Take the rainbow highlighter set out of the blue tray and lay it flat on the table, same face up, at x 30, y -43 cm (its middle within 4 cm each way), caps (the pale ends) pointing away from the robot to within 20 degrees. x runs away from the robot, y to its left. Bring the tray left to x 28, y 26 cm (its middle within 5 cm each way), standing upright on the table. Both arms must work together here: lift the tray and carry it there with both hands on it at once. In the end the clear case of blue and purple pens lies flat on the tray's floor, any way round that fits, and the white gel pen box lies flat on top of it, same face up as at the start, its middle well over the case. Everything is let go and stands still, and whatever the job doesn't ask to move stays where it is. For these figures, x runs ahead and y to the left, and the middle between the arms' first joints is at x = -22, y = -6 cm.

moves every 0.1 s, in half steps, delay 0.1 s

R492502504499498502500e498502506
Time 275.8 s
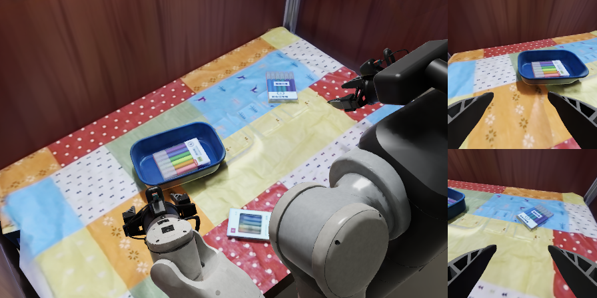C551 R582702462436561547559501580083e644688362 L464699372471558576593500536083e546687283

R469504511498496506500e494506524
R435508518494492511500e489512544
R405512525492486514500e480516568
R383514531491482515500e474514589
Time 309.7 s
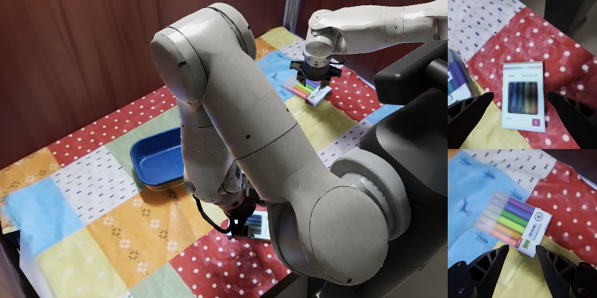C551 R570720490509595529596500472044e633630445 L521725377536592513489517402082e497586360

R499486502
R499488502
R499488502
R499490502
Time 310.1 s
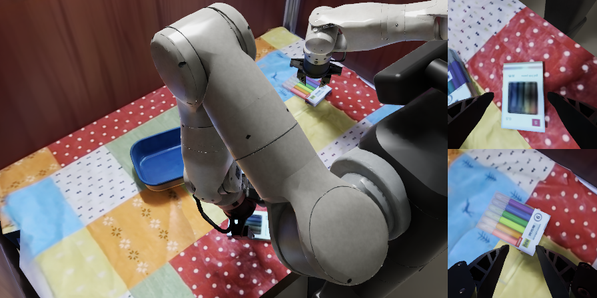C551 R570718490509595529596499472044e633630445 L521725377536592513490517402082e497586360

R499492502
R500496503
hold
hold
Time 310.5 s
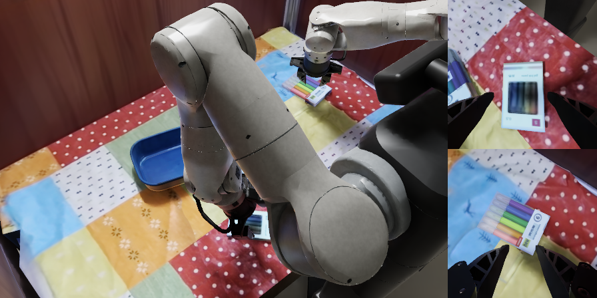C551 R570717490509595529596499472044e633629445 L521725377536592513490518402082e497586360

L500504500
L501510498
L500512497
L500514497
L498514499
L500512497
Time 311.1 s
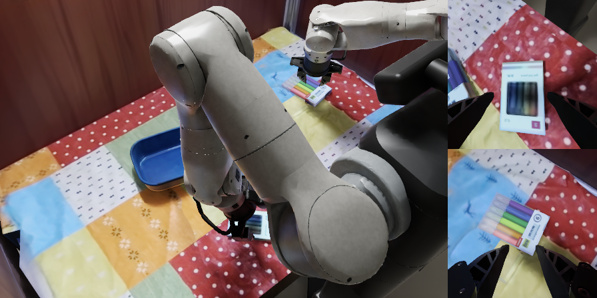C551 R570717490509595529596500472044e633629445 L521727377536592513490518402082e496588361

L498512499
L498510499
L498510499
L498512499
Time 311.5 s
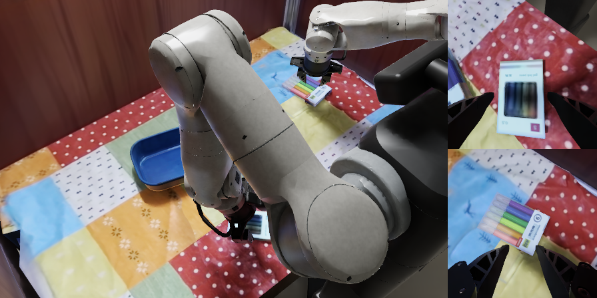C551 R570717490509595529596500472044e633629445 L521729377536592513490518402082e496590362

L498514499
L498512499
L498510499
L498510499
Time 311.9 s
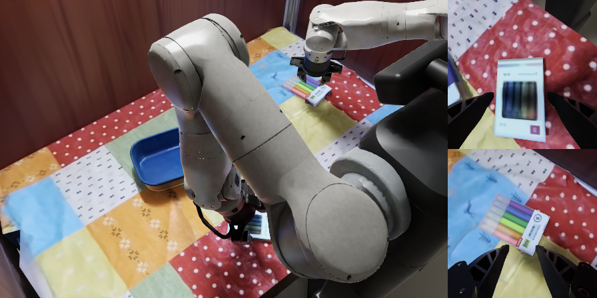C551 R570717490509595529596500472044e633629445 L521731377536592513490518402082e495592362

L498510499
L500508500
L500508500
L501508498
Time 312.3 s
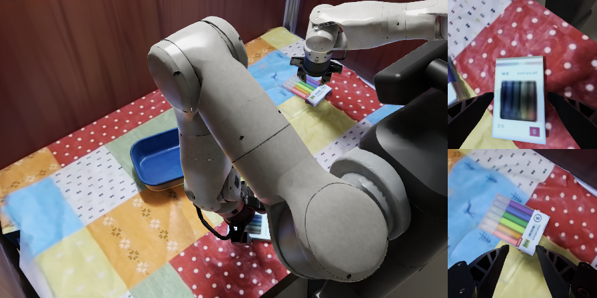C551 R570717490509595529596500472044e633629445 L521732376536592513490518402082e495593363

L501508498
L500500500
hold
L500498500
hold
L501498506
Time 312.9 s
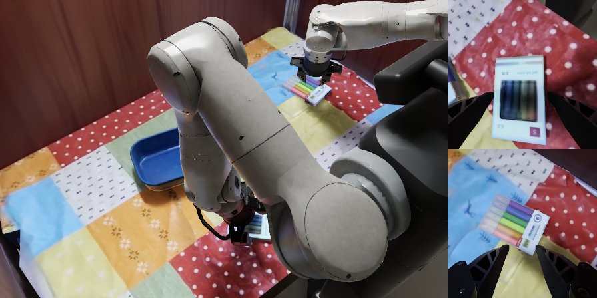C551 R570717490509595529596500472044e633629445 L521732377536592513490518402082e495593363

L503498512
L503502512489500501500
L501506506480502502500
L502508507479502501500
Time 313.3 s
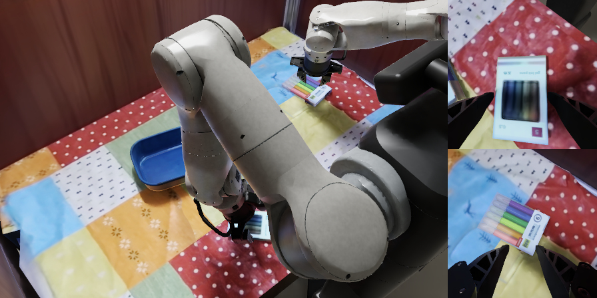C551 R570717490509595529596500472044e633629445 L521732378535593508491512401082e496593364

L501510506478502503500
L502506504489502501500
L502502504
L503502500500500500460
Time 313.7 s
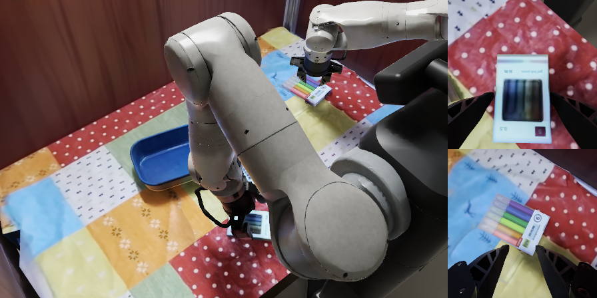C551 R570717490509595529596500472044e633629445 L521733379534594497490501401082e500594367

L502502497498500499460
L502502497498500499460
L501502498500500500460
L501502498500500500460
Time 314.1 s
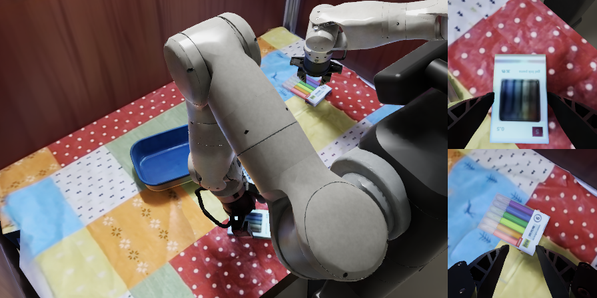C551 R570717490509595529596500472044e633629445 L521733379534594497490501401074e500593367

L501456498
L501410498
L498432506
L502480501
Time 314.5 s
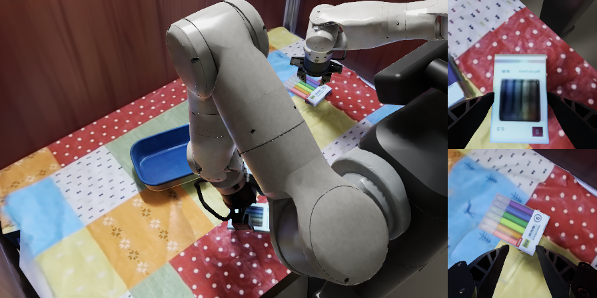C551 R570717490509595529596500472044e633629445 L521724378534594497490501400074e502586363

L504500498
hold
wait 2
R496500489500490500500 L506500522500490500490
R493502479500478500500 L510502546500480500490
